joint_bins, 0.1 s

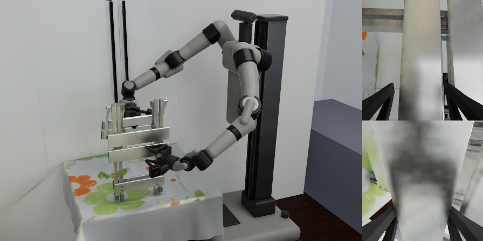R joints -53 4 -47 -41 -72 -55 5, 545 78 273, 14 84 -53, 0 54 84, 55. L joints -20 43 -22 -59 108 54 -50, 527 231 224, 64 -77 9, 0 11 99, 60. Camera 935 1688 919, -33 -88 -34, -94 35 0

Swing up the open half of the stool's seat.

128 128 128 128 128 128 128 40 128 127 128 129 128 128 128 173
